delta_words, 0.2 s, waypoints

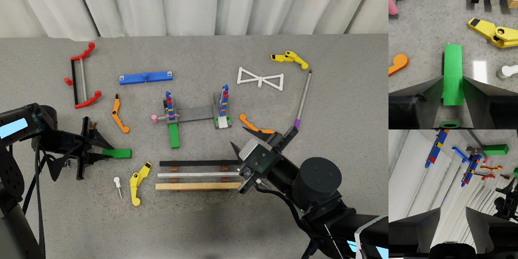R 103 553 204, -61 27 75, -61 44 -66, 39. L -235 731 226, 67 74 3, 5 -1 -100, 24. Camera 761, 0 93 38, 100 0 0

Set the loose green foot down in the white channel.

R left 18 down 6 away 4 open 1 L right 4 up 16 away 1 tipaway 1 cw 1 close 24
